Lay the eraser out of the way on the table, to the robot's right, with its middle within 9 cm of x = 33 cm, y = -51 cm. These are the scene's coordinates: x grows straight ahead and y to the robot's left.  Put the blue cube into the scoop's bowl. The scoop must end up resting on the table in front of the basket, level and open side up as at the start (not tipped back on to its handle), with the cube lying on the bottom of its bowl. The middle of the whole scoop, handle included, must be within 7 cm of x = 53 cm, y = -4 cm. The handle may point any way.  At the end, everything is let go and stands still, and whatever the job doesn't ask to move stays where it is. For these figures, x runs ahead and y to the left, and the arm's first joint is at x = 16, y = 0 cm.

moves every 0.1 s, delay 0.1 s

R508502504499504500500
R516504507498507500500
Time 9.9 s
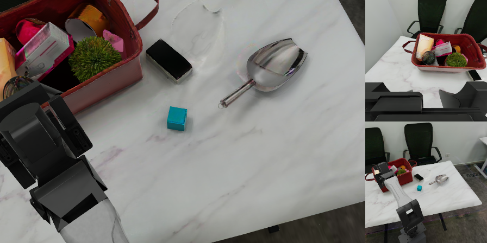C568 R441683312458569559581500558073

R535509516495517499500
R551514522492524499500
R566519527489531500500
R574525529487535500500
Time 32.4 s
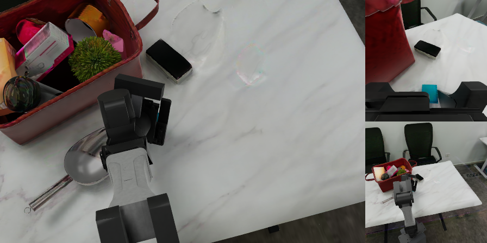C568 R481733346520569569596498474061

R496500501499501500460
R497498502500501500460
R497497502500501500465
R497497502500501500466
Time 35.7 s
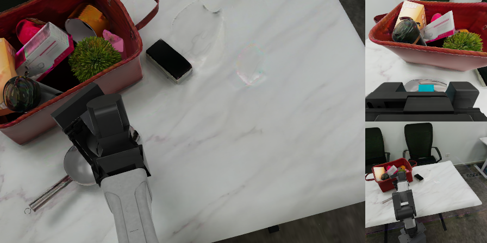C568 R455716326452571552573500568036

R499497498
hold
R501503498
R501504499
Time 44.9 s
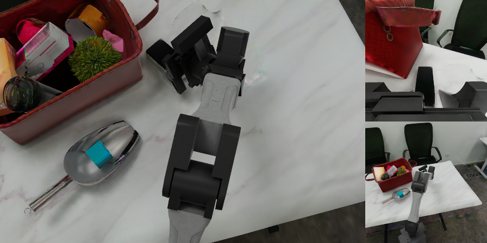C568 R496734381439553559570502571072

R500497500501500500460
R500497500501500500460
R500496500501500500460
R500496500501500500460
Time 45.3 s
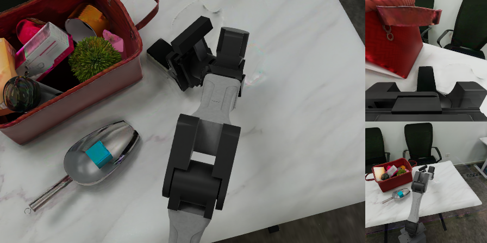C568 R496734380439553559570501571049

R500496500501500500460
R503489499
R505482498
R513469492500501500490
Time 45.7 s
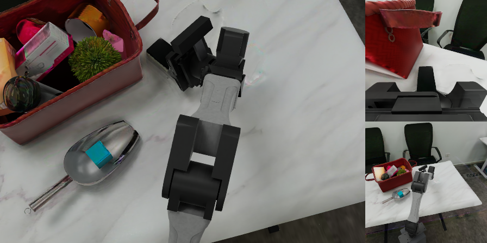C568 R496733380439553559570501571049

R519459487500502500490
R541461478500508500490
R560466473501513500490
R572482467500517500490
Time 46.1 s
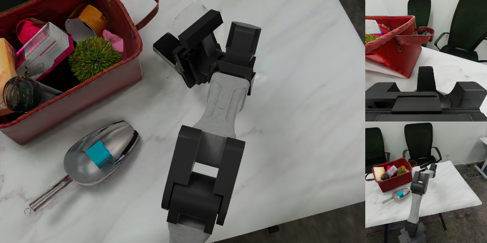C568 R503721377443553563574500567049

R574500462498519501490
R570512462496519502490
R569514466497520502490
R571508469499520501490
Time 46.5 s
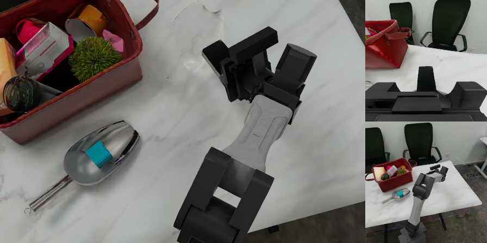C568 R529718366458553574587501549049

R574502471501521499490
R576501471502521498490
R576502471501522498490
R564509475501519499490
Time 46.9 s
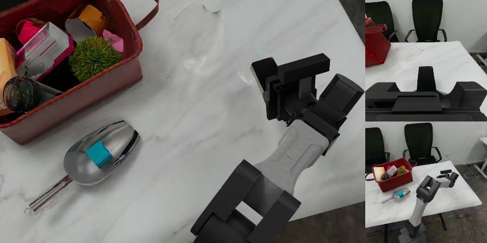C568 R553720356476553581596501527049

R553517480500516500490
R532529490500509501490
R517542496499505502490
R505549499498502503490
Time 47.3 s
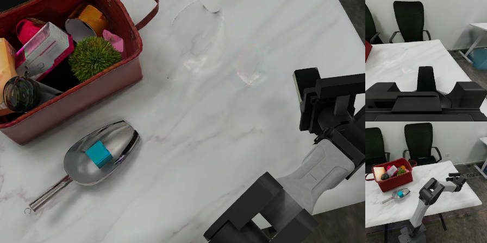C568 R571720350492551586599498511049

R500548499497500503490
R501534500
R503521502
R503514502
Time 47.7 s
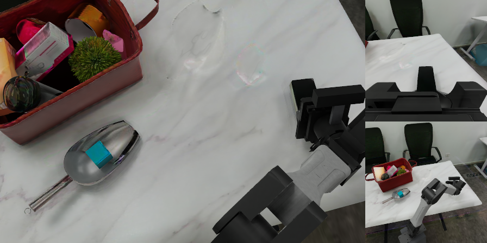C568 R570729350492553585600500510049

R502514501
R501515500
R501516500
R500515500
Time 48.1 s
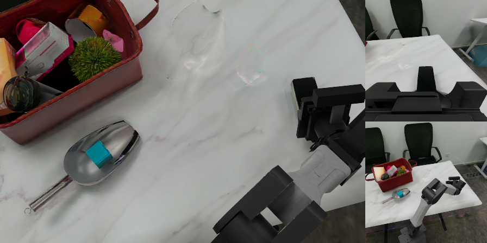C568 R571730350492552585600499510049

R500511500
R501504500
R502498501
R502497501
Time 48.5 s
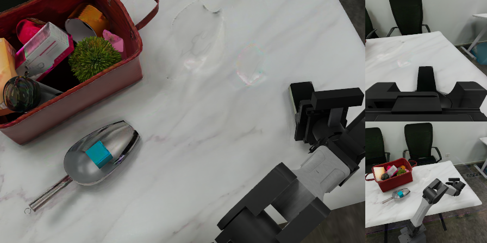C568 R571734350491553584600502510049

R501497501
R501497501
R501497501
R501498501
R501497501
R501498501
R501497501
R501498501
R501498501501500500526
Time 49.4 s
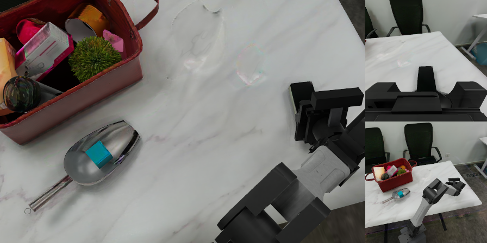C568 R571734350491553584599501510049

R501498500500500500526
R501499500500500500525
R500499500500500500506
hold
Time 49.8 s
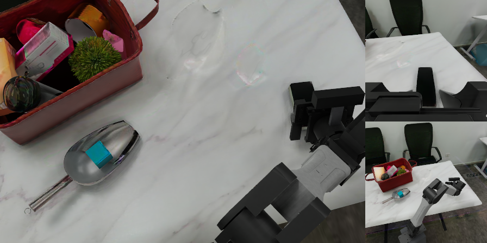C568 R571733350491553584599500510075

R498502499
R498502499
R499496494
R500490489
R499477477
R498463466
R497453456
